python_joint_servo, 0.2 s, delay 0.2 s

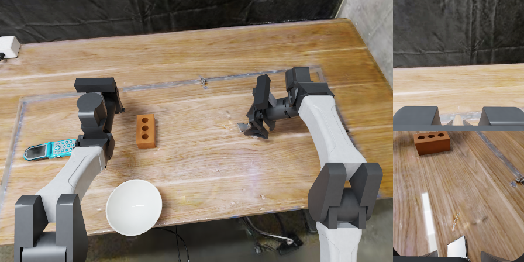R joints -7 150 137 -61 -50 -71, 556 -220 32, 28 74 -62, 94 -34 2, 63. L joints -6 143 106 29 0 0, 694 178 84, 98 -10 -14, -10 -99 -1, 14. Camera 151 2 753, 49 -7 -87, -14 -99 0
right.servo_j([-0.131, 2.617, 2.389, -1.059, -0.875, -1.234])
right.gripper.move(0.063)
left.servo_j([-0.102, 2.504, 1.846, 0.513, -0.005, 0.005])
left.gripper.move(0.014)

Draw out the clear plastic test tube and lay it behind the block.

right.servo_j([-0.120, 2.631, 2.368, -1.033, -0.878, -1.217])
left.servo_j([-0.101, 2.576, 1.843, 0.544, 0.002, 0.001])
left.gripper.move(0.011)
